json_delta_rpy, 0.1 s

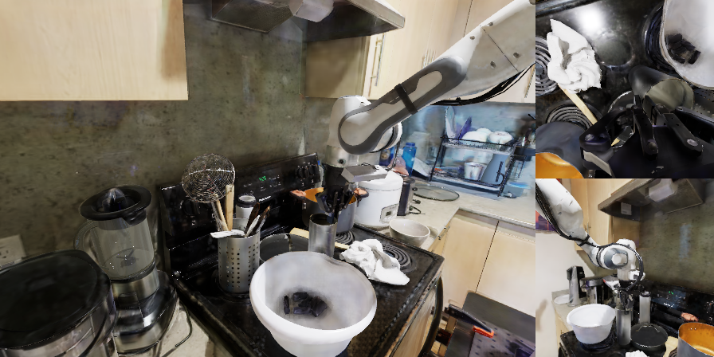R 534 8 195, 0 1 -100, 27 96 1, 7. Camera 192 677 548, 64 -71 -31, -74 -68 3

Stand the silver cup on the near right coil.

{"arm": {"position": {"x": -0.2, "y": -0.2, "z": 0.3}, "grip": 0.00}}
